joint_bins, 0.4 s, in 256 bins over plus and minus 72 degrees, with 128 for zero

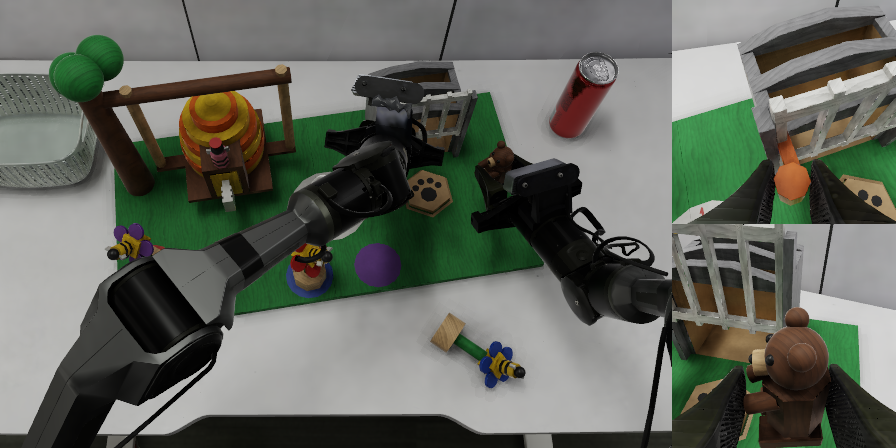R joints 3 108 -35 -23 -49 6, 427 -215 124, 87 36 -34, 39 -92 2, 41. L joints -48 132 -113 40 44 -60, 466 -68 140, 67 -11 -73, -17 -99 0, 17. Camera -1 -8 889, 41 1 -91, 2 -100 0

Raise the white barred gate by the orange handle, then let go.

150 153 112 154 116 121 0 128 127 121 124 134 134 0
